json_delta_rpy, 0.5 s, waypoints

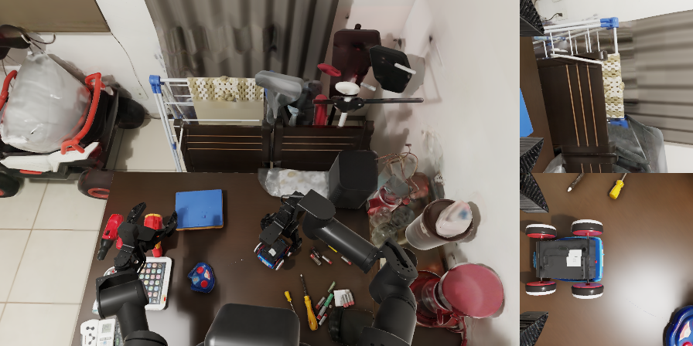R 400 -60 124, -20 16 -97, 62 78 1, 105. L 482 341 261, 93 -23 -29, -25 -97 -1, 105. Camera 72 -22 1327, 45 2 -89, 2 -100 -2

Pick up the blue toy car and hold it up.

{"right": {"position": {"x": -0.9, "y": 1.5, "z": -10.8}, "rotation": {"roll": 0.0, "pitch": 0.0, "yaw": 0.5}}}
